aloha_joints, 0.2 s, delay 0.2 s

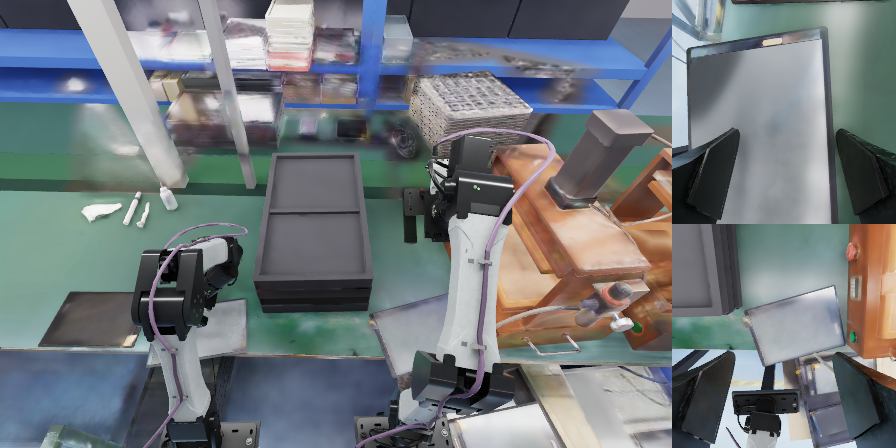R joints -12 86 115 -85 -5 -10, 292 -267 335, 56 -4 -83, -4 -100 2, 87. L joints -1 118 73 -65 -51 -99, 298 314 29, -20 77 -60, 97 8 -21, 87. Camera -126 -49 865, 66 -3 -75, -4 -100 1
[-0.014, 2.059, 1.276, -1.126, -0.882, -1.724, 1.00, -0.215, 1.508, 2.008, -1.480, -0.083, -0.168, 1.00]

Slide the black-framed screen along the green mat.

[-0.009, 2.028, 1.225, -1.150, -0.841, -1.713, 1.00, -0.215, 1.508, 2.008, -1.480, -0.083, -0.168, 1.00]
